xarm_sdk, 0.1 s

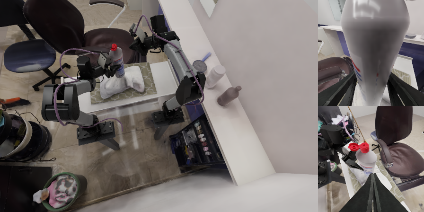R 315 -61 327, 39 76 -51, 88 -47 -2, 0. L 327 39 205, 48 -87 -15, -88 -48 1, 53. Camera -255 7 888, 35 -20 -91, -25 -96 12
right.set_servo_cartesian([315.4, -61.3, 327.0, -177.5, -59.2, 59.8])
right.set_gripper_position(0)
left.set_servo_cartesian([326.6, 38.9, 205.3, 174.5, -81.2, -55.6])
left.set_gripper_position(501)

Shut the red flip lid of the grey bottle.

right.set_servo_cartesian([290.9, -42.1, 328.8, -177.2, -59.6, 65.6])
left.set_servo_cartesian([321.9, 39.7, 207.0, 171.9, -80.8, -53.7])
left.set_gripper_position(121)
